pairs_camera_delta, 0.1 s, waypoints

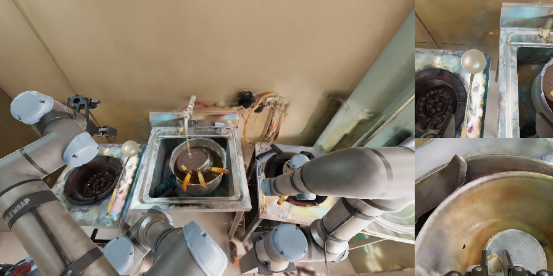R 527 205 1039, 39 32 86, 63 58 -51, 20. L -413 -4 698, -5 22 97, 100 -5 7, 88. Camera 951, -1 -65 -76

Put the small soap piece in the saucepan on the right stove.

R: position x=+1 y=+4 z=+2 rotation rx=+0.0 ry=-0.3 rz=-0.4 grip=-20
